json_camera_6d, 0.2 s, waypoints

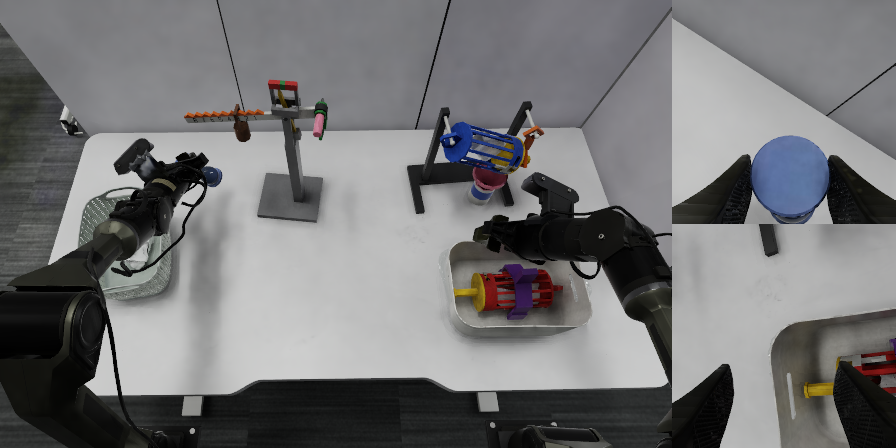R 263 24 732, -31 2 95, 92 26 30, 57. L -292 -114 860, -1 -47 88, 83 -49 -26, 41. Camera 857, 0 -46 -89
{"right": {"position": [0.263, 0.024, 0.732], "rotation": [0.243, -0.964, 0.104, 0.918, 0.263, 0.297], "gripper": 0.057}, "left": {"position": [-0.292, -0.114, 0.860], "rotation": [-0.553, -0.732, -0.398, 0.833, -0.491, -0.256], "gripper": 0.041}}

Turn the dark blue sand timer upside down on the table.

{"right": {"position": [0.230, 0.001, 0.714], "rotation": [0.316, -0.939, 0.137, 0.850, 0.345, 0.399], "gripper": 0.058}, "left": {"position": [-0.261, -0.098, 0.837], "rotation": [-0.654, -0.665, -0.361, 0.753, -0.525, -0.396], "gripper": 0.000}}
